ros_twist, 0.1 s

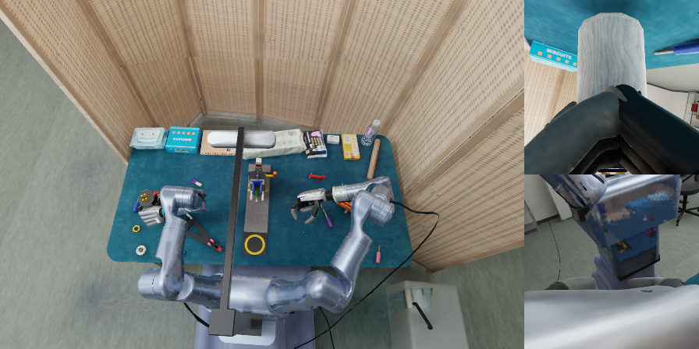R 272 -180 272, -87 35 -34, 43 88 -20, 32, tips -10 101 120, -23 124 146, -29 85 92, -45 83 82, -60 78 70. L 378 465 124, 85 35 -40, -46 86 -22, 71, tips 0 80 131, 14 139 146, 19 65 66, 34 65 59, 50 71 53. Camera -83 -48 1322, 46 2 -89, 5 -100 0

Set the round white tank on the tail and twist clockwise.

right_twist: {linear: {x: 0.000, y: 0.000, z: 0.000}, angular: {x: 0.00, y: 0.00, z: 0.00}}
right_gripper: {position: 0.038}
right_thumb: {thumb_x: 0.000, thumb_y: 0.000, thumb_z: 0.000}
right_index: {index_x: 0.000, index_y: 0.000, index_z: 0.000}
right_middle: {middle_x: 0.000, middle_y: 0.000, middle_z: 0.000}
right_ring: {ring_x: 0.000, ring_y: 0.000, ring_z: 0.000}
right_little: {little_x: 0.000, little_y: 0.000, little_z: 0.000}
left_twist: {linear: {x: -0.003, y: -0.014, z: 0.021}, angular: {x: -0.47, y: -0.43, z: 0.36}}
left_gripper: {position: 0.026}
left_thumb: {thumb_x: 0.000, thumb_y: 0.000, thumb_z: 0.000}
left_index: {index_x: 0.000, index_y: 0.000, index_z: 0.000}
left_middle: {middle_x: 0.000, middle_y: 0.000, middle_z: 0.000}
left_ring: {ring_x: 0.000, ring_y: 0.000, ring_z: 0.000}
left_little: {little_x: 0.000, little_y: 0.000, little_z: 0.000}
